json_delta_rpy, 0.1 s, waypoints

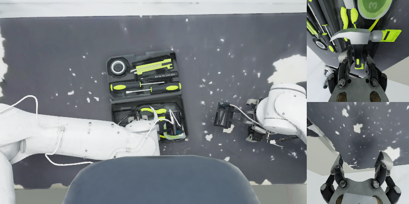R 287 -303 141, 0 0 -100, 97 -25 0, 100. L 292 29 71, 27 6 -96, -96 -10 -27, 29. Camera 183 -12 1067, 19 -1 -98, -4 -100 0

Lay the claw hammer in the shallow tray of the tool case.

{"right": {"position": {"x": 0.0, "y": 0.0, "z": 0.1}, "rotation": {"roll": 0.0, "pitch": -0.2, "yaw": 0.0}}, "left": {"position": {"x": 1.1, "y": -0.8, "z": -12.8}, "rotation": {"roll": 0.1, "pitch": -0.2, "yaw": -0.1}, "grip": 0.00}}
